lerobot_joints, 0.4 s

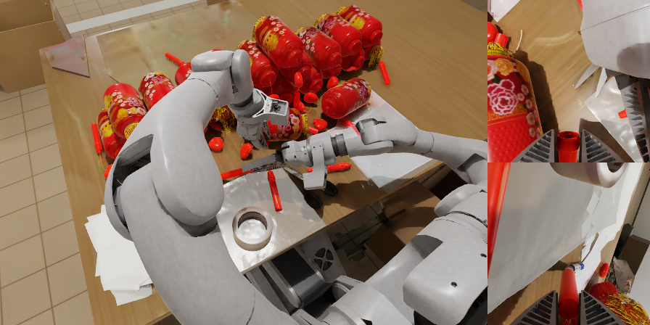R joints -82 -69 -1 -149 -28 13 43, 437 11 66, 53 73 -43, -8 55 83, 20. L joints -58 16 137 -93 -62 -8 -54, 477 -76 85, 3 -36 -93, -66 69 -29, 23. Camera 55 287 749, 48 -33 -81, -56 -83 0
{"right_j1.pos": -82.0, "right_j2.pos": -68.9, "right_j3.pos": -1.0, "right_j4.pos": -148.7, "right_j5.pos": -27.6, "right_j6.pos": 12.7, "right_j7.pos": 43.1, "right_grip.pos": 16, "left_j1.pos": -57.5, "left_j2.pos": 16.4, "left_j3.pos": 136.8, "left_j4.pos": -93.2, "left_j5.pos": -61.8, "left_j6.pos": -8.2, "left_j7.pos": -54.1, "left_grip.pos": 19}

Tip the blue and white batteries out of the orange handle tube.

{"right_j1.pos": -84.8, "right_j2.pos": -68.9, "right_j3.pos": 1.7, "right_j4.pos": -148.7, "right_j5.pos": -27.0, "right_j6.pos": 13.7, "right_j7.pos": 42.9, "right_grip.pos": 0, "left_j1.pos": -57.5, "left_j2.pos": 16.4, "left_j3.pos": 136.8, "left_j4.pos": -93.2, "left_j5.pos": -61.8, "left_j6.pos": -8.2, "left_j7.pos": -54.1, "left_grip.pos": 0}
